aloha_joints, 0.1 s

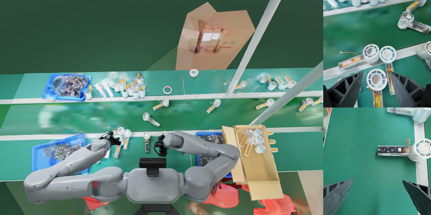R joints -39 -39 10 -125 17 55 39, 268 -15 119, 6 39 -92, 99 7 10, 77. L joints 57 12 -20 -134 -92 16 23, 332 288 154, 58 -14 -80, -23 -97 0, 42. Camera -86 -31 1347, 49 0 -87, 0 -100 1
[1.003, 0.207, -0.356, -2.333, -1.609, 0.280, 0.397, 0.54, -0.683, -0.682, 0.178, -2.179, 0.304, 0.958, 0.684, 0.98]

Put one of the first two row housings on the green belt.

[1.080, 0.168, -0.255, -2.322, -1.548, 0.164, 0.470, 0.52, -0.678, -0.400, 0.185, -2.290, 0.333, 0.824, 0.744, 1.00]
